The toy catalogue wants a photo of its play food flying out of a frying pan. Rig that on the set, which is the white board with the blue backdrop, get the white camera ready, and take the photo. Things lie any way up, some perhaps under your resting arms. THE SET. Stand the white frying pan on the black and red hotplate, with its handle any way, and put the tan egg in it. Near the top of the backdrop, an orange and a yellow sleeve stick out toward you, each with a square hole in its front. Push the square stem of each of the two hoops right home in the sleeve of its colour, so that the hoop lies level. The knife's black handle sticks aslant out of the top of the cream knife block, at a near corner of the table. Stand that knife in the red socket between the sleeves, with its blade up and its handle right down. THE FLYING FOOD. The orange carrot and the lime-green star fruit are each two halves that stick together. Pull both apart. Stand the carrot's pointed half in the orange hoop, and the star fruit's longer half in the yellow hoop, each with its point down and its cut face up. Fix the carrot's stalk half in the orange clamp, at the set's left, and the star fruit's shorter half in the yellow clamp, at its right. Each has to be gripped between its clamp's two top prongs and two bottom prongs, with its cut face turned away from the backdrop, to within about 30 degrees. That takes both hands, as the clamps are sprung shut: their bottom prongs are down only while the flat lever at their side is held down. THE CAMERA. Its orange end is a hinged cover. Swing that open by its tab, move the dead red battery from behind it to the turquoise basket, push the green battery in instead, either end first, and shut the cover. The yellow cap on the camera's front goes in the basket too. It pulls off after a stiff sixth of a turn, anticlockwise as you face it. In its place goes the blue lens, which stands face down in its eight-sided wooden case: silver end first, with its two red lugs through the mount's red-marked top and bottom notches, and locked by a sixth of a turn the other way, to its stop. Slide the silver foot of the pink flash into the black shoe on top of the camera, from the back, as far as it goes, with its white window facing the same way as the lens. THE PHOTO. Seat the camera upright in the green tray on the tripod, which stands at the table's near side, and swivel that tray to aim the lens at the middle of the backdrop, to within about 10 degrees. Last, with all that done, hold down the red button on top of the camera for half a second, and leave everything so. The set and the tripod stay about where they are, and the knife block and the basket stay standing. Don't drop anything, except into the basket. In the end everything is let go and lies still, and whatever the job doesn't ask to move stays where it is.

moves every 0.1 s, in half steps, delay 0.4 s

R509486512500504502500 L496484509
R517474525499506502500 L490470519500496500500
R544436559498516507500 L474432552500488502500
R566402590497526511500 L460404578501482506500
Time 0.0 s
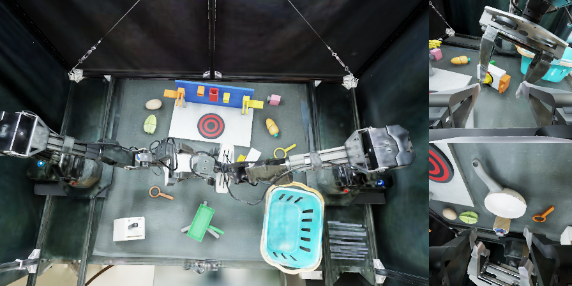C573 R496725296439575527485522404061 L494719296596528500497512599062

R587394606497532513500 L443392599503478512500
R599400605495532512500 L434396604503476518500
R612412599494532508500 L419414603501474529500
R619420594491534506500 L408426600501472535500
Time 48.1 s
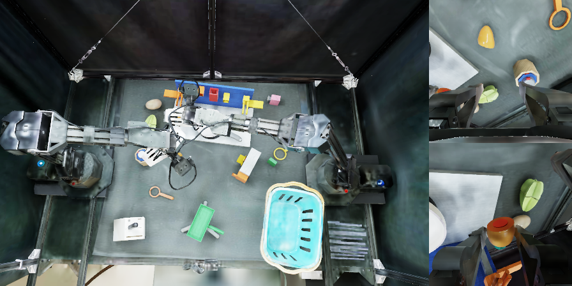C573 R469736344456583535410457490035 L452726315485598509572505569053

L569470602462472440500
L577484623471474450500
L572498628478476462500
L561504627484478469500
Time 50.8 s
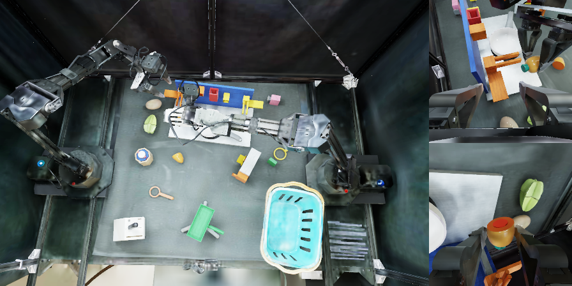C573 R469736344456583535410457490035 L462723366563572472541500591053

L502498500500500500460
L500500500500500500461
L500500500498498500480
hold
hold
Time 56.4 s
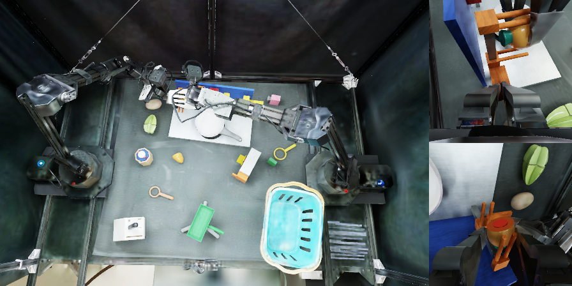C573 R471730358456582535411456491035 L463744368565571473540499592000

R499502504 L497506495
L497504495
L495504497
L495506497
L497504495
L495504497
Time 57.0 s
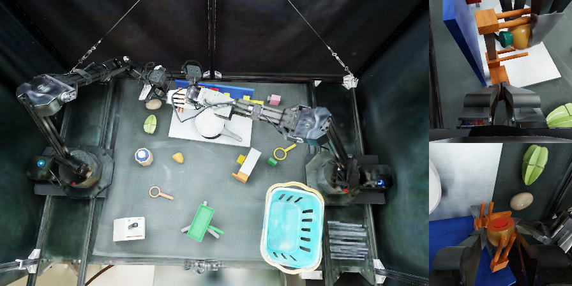C573 R471730358455582535411456490035 L463745367564571473540499592000

L495504495
L497504495
L495504497
L495504497
L495506497
L495504497
L495504497
L495504497
L497502497
L497504495
L497502497
L497504497
L498502499
L497498497
L497494497
L497482495
L497466497
L500460498
L500460500
L503460503
L503460503
L503464505
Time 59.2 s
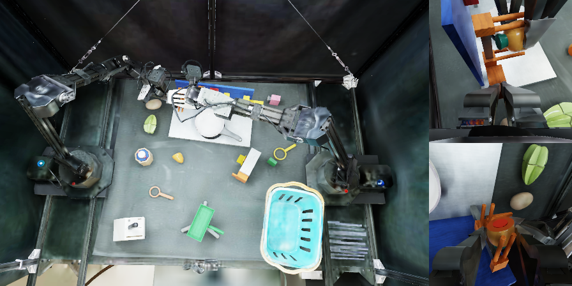C573 R471730359456582535411456490035 L462742366563572471540501591000

L506464507
L506464509
L506466507
L508470508505500495500
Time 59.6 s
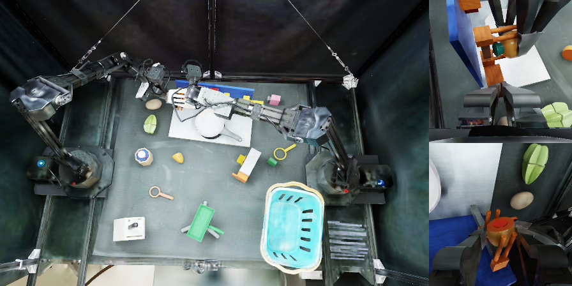C573 R471730359456582535411456490035 L462738366562572470541502591000

L508474506
L506476509
L506476509
L506476509
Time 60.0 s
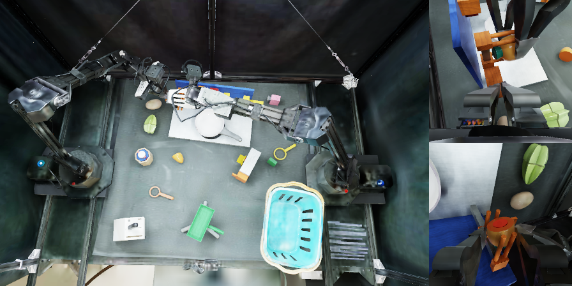C573 R471730359456582535411456490035 L462736366562572470541502591000

L506476509
L506478509
L506478509
L506478509
L506478509
L506478509
L506478509
L509478510
L505484505
L503490503
L503492503
L503492503
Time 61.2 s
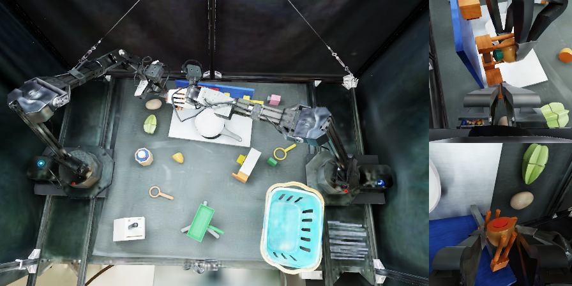C573 R471730359456582535411456490035 L462734366563572471541500591000

L502494501
L500494502
L502494501
L502494501
L502494501
L503494503
L502494501
L500494502
L502494501
hold
L500496502
R500502500500500500527 L500498502500500500540
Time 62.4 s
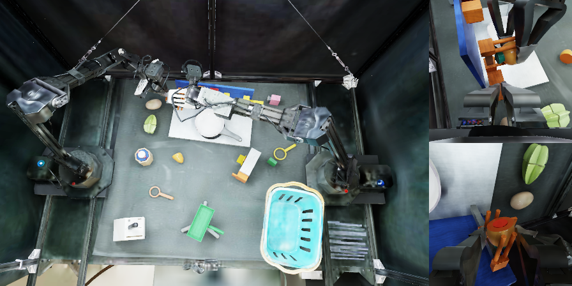C573 R471730359456582535411456490035 L462733367564572472541500591000

R500498500500500500527 L500498502500500500540
R501494498500500500523 L495490503500500500540
R505490497500502500505 L489484505500498500531
R512478491 L475464506502502501518
R517464485 L464448505506504500507
R520454481 L458446455524524504500
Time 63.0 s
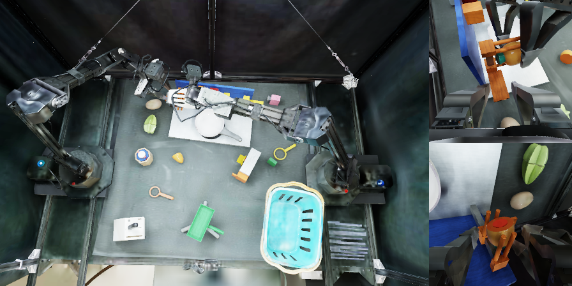C573 R471730359456582535411456490060 L462733367564572472541500591044

R522452480 L457448406543542508500
R519460479 L455480373551560514500
R515462480 L456508367550570518500
R514470482 L450540385543574524500
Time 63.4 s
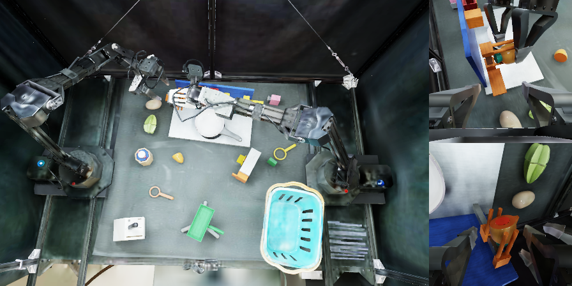C573 R473728358456583536410457491060 L457725366562573473544495589061

R513472484 L447562404540576527500
R511480485 L453578427530574529500
R507480488 L458584447522570529500
R506482490 L465584461514562530500
